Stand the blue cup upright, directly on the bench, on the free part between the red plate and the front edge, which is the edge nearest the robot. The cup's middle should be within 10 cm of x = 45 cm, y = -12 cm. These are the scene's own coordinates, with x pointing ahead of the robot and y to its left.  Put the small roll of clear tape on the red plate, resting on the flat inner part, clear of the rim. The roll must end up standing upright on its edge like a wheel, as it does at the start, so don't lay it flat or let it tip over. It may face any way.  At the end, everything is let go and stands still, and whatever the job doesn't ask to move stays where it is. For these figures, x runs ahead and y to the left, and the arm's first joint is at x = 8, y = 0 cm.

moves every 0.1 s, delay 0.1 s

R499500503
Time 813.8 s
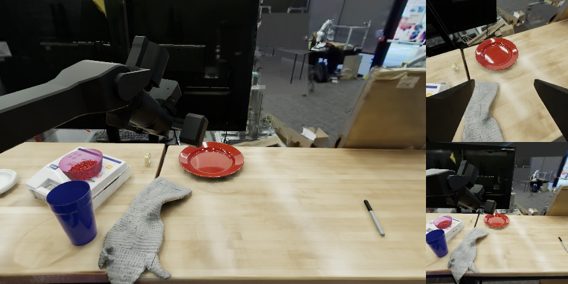C529 R479563373525566571593502465085

R498501510499498501500
R496503520497497501500
R493505531496495502500
R488510540494494502500
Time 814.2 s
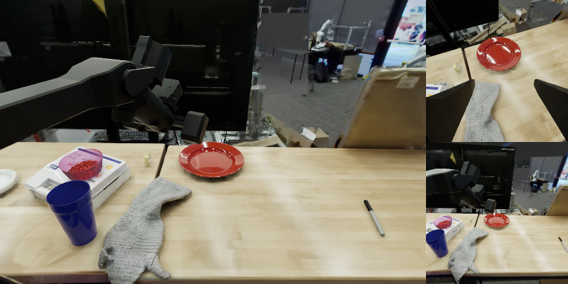C529 R478564381522569569595502468085

R485515546493493502500
R480520552493492503500
R476526555492492503500
R470534556491491502500
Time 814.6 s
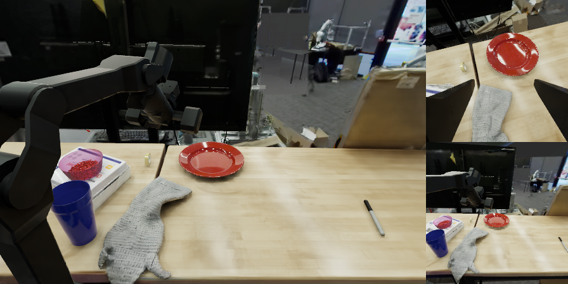C529 R472571398514576564597503476085

R465540554491491502500
R463545551491491501500
R460548546492491501500
R460549540492492501500
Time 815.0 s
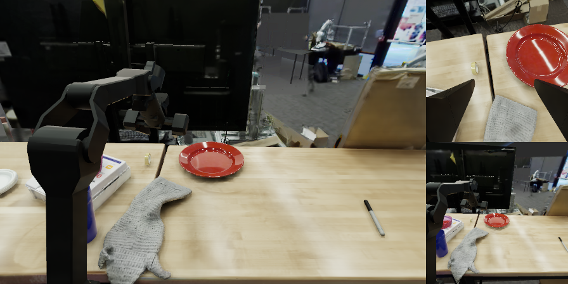C529 R456591421503585553599503490085

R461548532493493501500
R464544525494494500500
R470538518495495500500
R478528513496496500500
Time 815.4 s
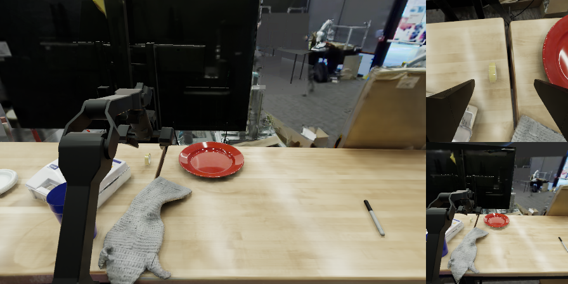C529 R442608430498589546600503498085

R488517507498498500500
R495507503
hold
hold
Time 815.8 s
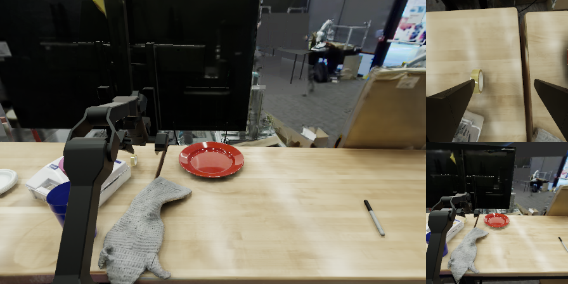C529 R438614432497590543600503501085

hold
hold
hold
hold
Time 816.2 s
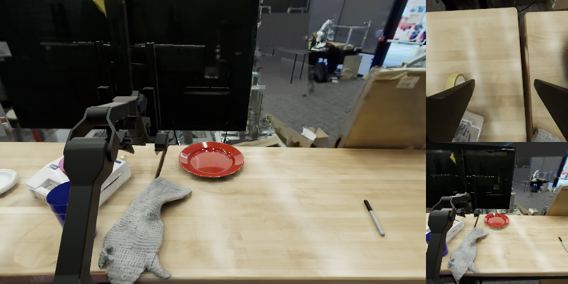C529 R438614432497590543600503501085

R486499498498501502500
R457498492495504508500
R433497486493507512500
R440497486494506510500
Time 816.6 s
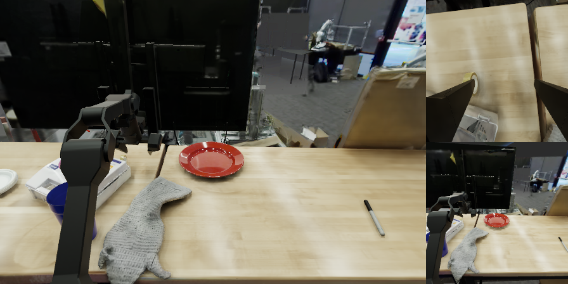C529 R428614431494591540600509496085

R473499492497503504500
R496500498
R503501500
hold
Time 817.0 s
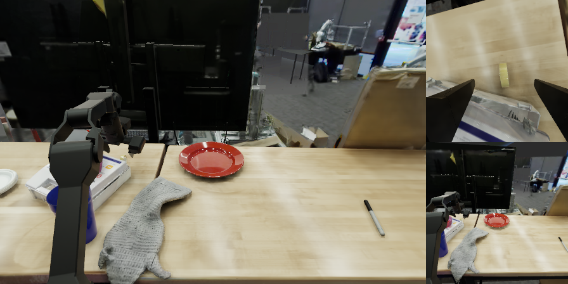C529 R417613428490592537598515491085

hold
hold
R500501501500500500484
R499503502500500500484
R500504502500500500494
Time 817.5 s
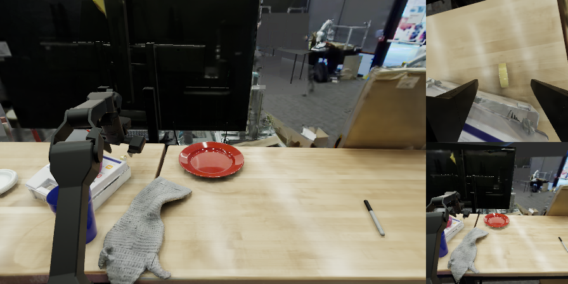C529 R417614428490592537599515491062

R500504502500500500507
R501503502
R500504501500500500484
R500504501500500500484
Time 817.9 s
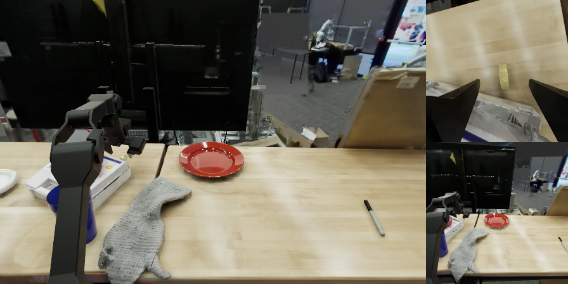C529 R416615429490592537599515491059

R500505502500500500495
R500504502500500500506
R500503502
R500503501500500500484
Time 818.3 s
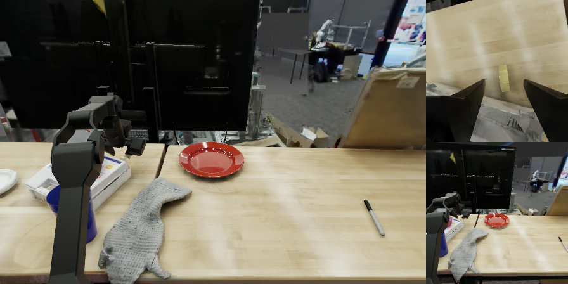C529 R416617429490592537599514491055

R501504502500500500484
R501505502500500500495
R500504502500500500506
R500503501
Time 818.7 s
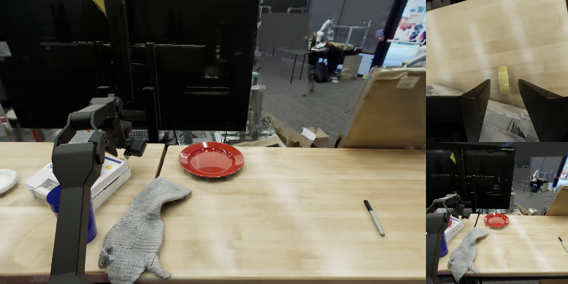C529 R416618430490592537599514491039

R500504501500500500490
R500504502500500500490
R501504502
R501504502
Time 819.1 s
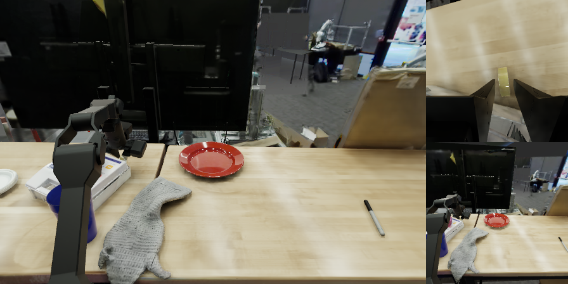C529 R416619430490592537599514491027

R500503501
R500503500499500500470
R500501501500500500470
R500501500500500500484
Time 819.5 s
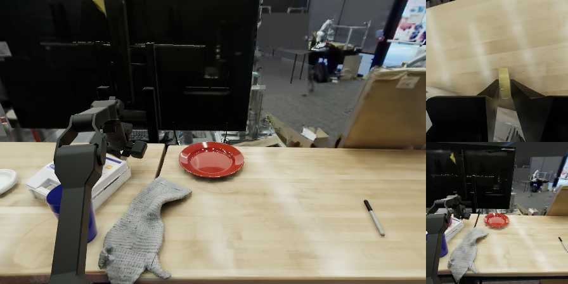C529 R416620431490592537599514491011

R500501500500500500489
R500500500500500500489
R500500500500500500489
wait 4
R502492500
R504483500502500501490
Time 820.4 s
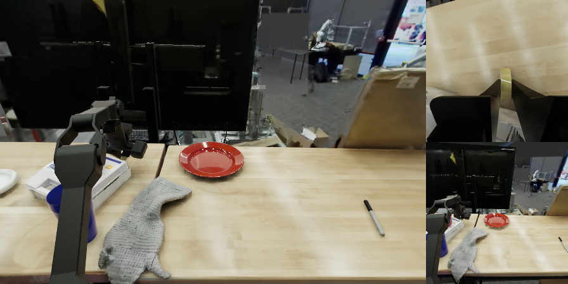C529 R416620431490592537599514491011

R512471499504504498490
R518466499505508496490
R525462498506511493490
R528461498507513493490
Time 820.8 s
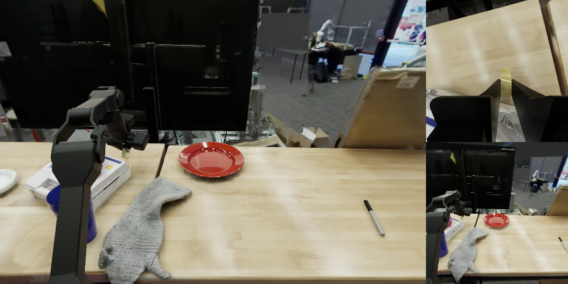C529 R423607431498590543598510484011

R518476499505508496490
R506493500501503499490
hold
hold
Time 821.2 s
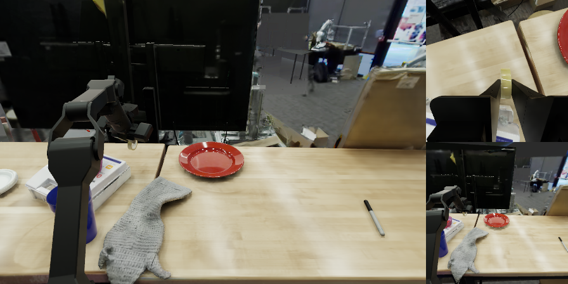C529 R427602431505589546597507477011

hold
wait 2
R509501503
R533506510501501499490
R567514517502503498490
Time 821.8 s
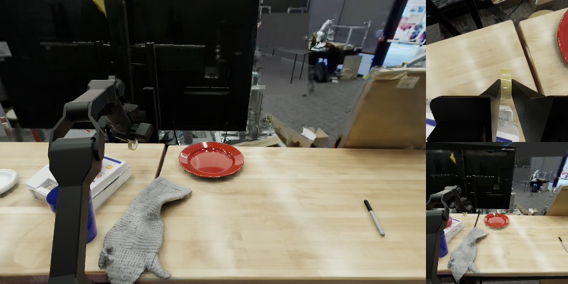C529 R432602432505588547597507477011

R595521519502505498490
R610524515502506497490
R615524506502506496490
R608521497503505496490
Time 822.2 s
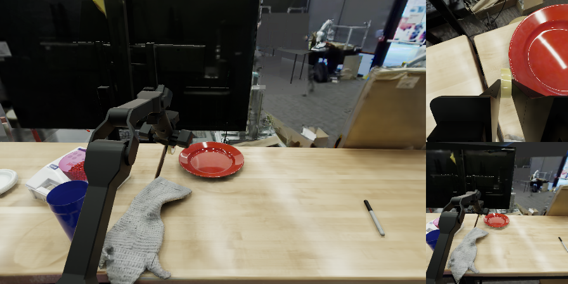C529 R474611437512587548595504469011

R588518491502504497490
R554512492
R520505497
R502500500
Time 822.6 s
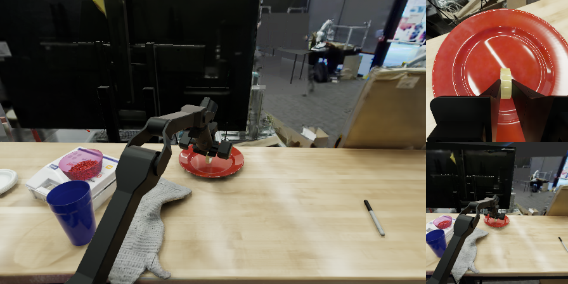C529 R498616434515586549594503466010

R498500501
hold
hold
hold
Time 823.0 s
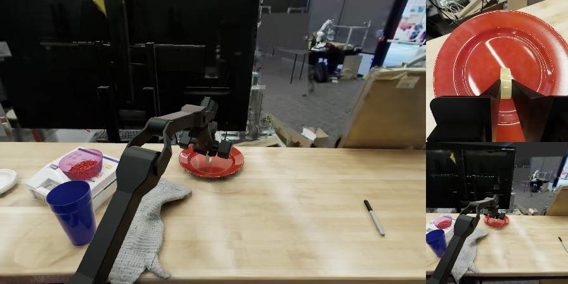C529 R498616435515585550594503466010

hold
R500503500
R500504500
R501505500
R500503500
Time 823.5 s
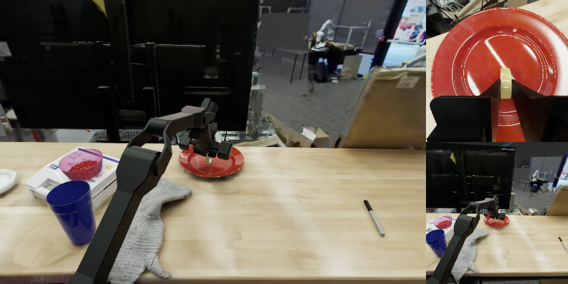C529 R498618434515586550594503466010

R500502500
R500504500
R500505500
R500502500
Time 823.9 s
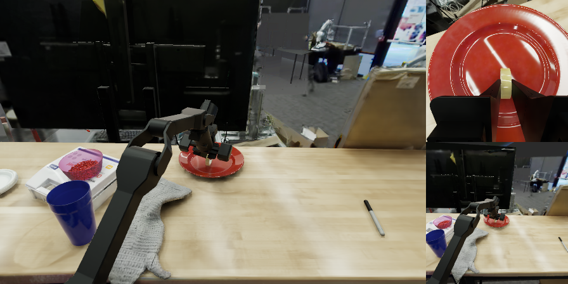C529 R498619434515586549594503466010

R500503500
R500503500
R500505500
R500500500
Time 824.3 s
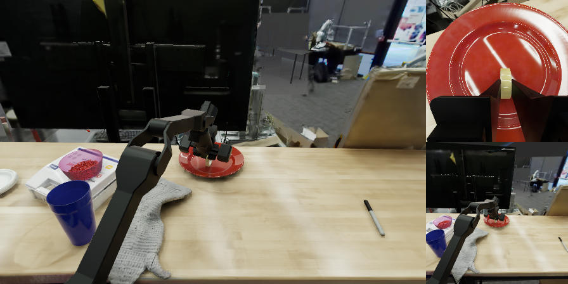C529 R498620435515585550594503467010

R500500500
hold
R500502500
R500502500
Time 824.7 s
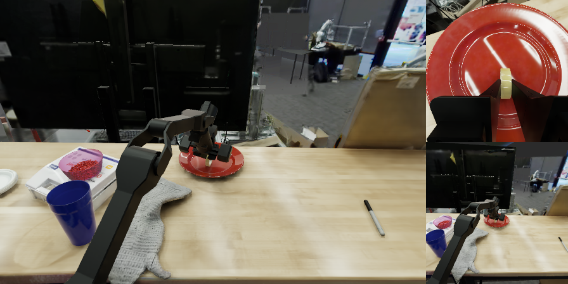C529 R498620435515585550594503466010

hold
R500502500500500500508
R500501500
R500500500500500500514
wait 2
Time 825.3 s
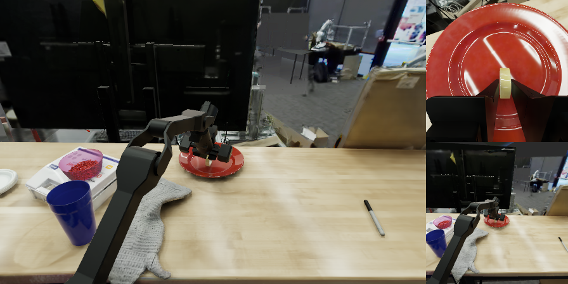C529 R498620434515585550594503466021

R500498500500500500491
R500499500500500500504
R500498500501500500510
R500499500500500500512
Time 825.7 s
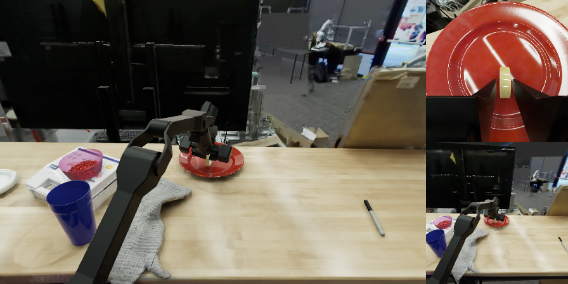C529 R498620434515585550594503466031

hold
R498491495500500500515
R496485489500500500511
R493475484500500500506
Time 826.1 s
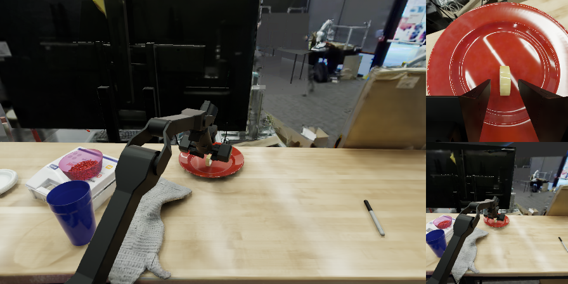C529 R497617432515586550594503466046

R491469482
R488467479
R485465478
R489479487
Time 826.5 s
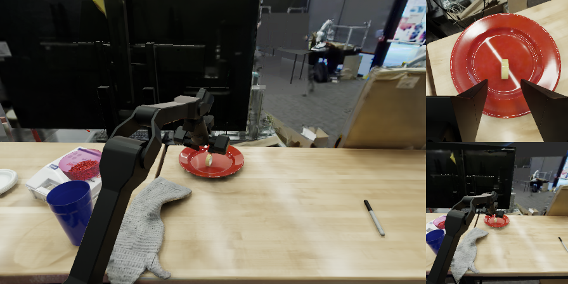C529 R492604425515585550594503467046

R497493496
hold
hold
hold
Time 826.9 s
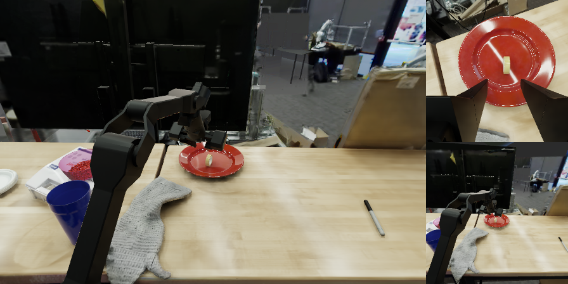C529 R492602424515585550594503467046

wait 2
R495498498
R482492494500497500500
R464485487499494500500
R448478478498491501500
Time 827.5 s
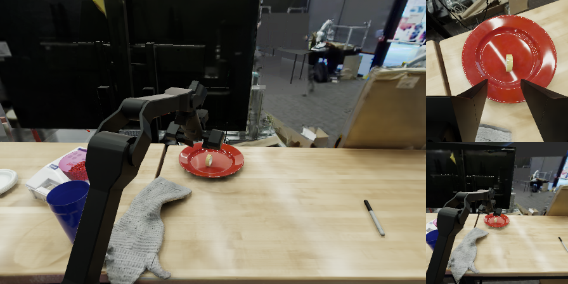C529 R485599422513586550595503470046

R436476468497488501500
R429475457496486501500
R427477447496485500500
R430481437496485500500
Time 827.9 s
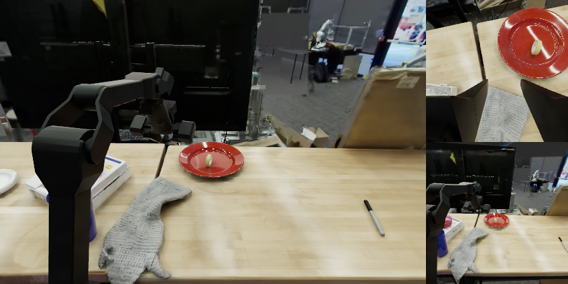C529 R458588406503588547599503488046

R435485430496484500500
R445491426496485500500
R455498426496485500500
R466503430496486500500
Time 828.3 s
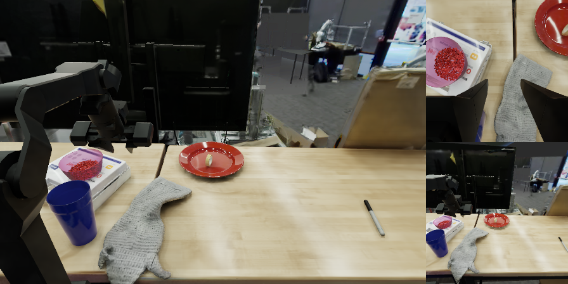C529 R436583381494590543600503507046

R475506438497488500500
R483507448498490499500
R490507462498493499500
R495505477498496500500
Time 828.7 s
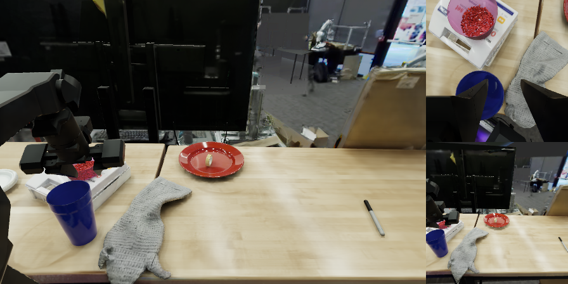C529 R427585356488592538597503524046

R498503491
R499501498
hold
hold
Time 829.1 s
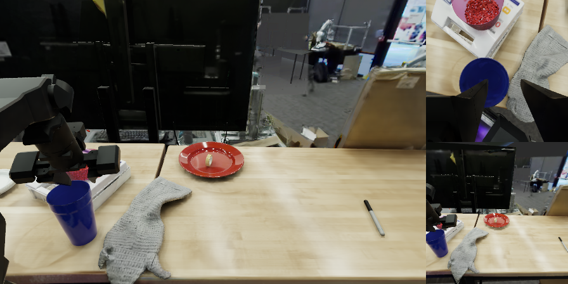C529 R426585353488592537597503525046

hold
R501503500
R502506499
R502509499500500500494
R502509500500500500494
R501509501
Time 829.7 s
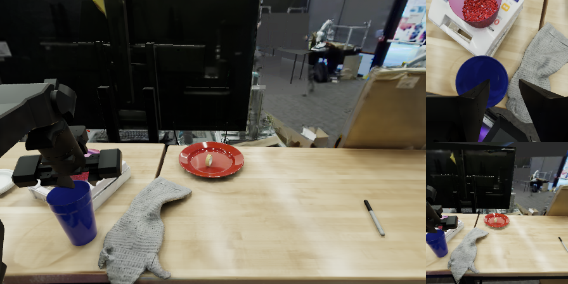C529 R427588353488592537597503524037

R501509501
R501505500
R500504501500500500496
R500505501
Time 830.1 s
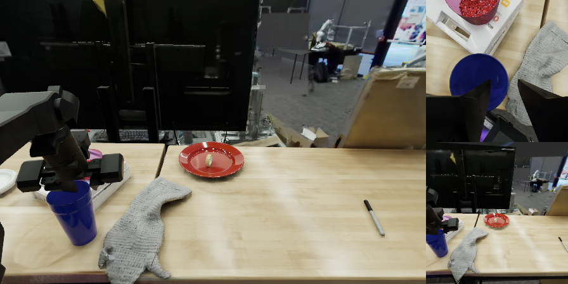C529 R427590353488592537597503524038

R500506501
R500506502
R500505502
R499505502
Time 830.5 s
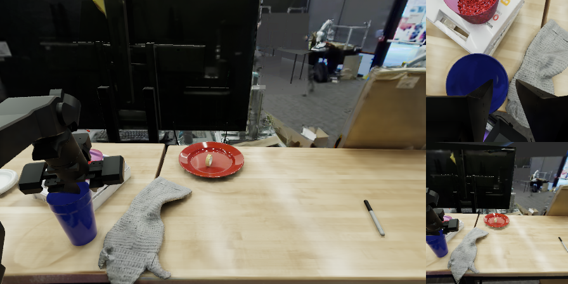C529 R427592354488592537597503524032

R500504501
R500505501
R500505502
R499504502
